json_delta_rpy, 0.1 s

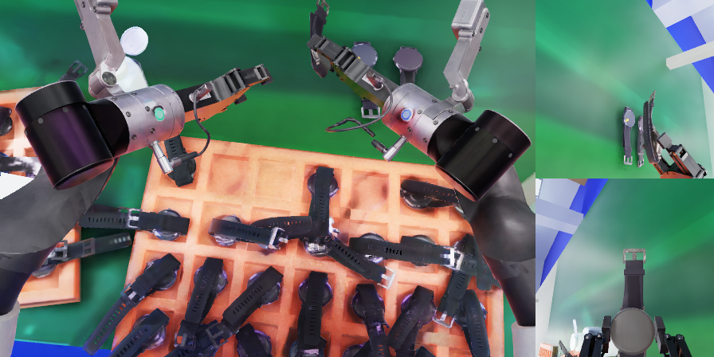R 573 -42 146, 69 61 -39, -2 -52 -85, 43. L 501 57 173, 60 -55 -58, 14 -63 76, 45. Camera 155 7 769, 36 2 -93, 8 -100 0

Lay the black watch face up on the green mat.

{"right": {"position": {"x": 3.8, "y": 0.6, "z": -6.0}, "rotation": {"roll": -3.7, "pitch": -0.8, "yaw": 1.5}, "grip": 0.00}, "left": {"position": {"x": -8.3, "y": 4.9, "z": -4.2}, "rotation": {"roll": 3.6, "pitch": -1.3, "yaw": 0.6}, "grip": 0.66}}
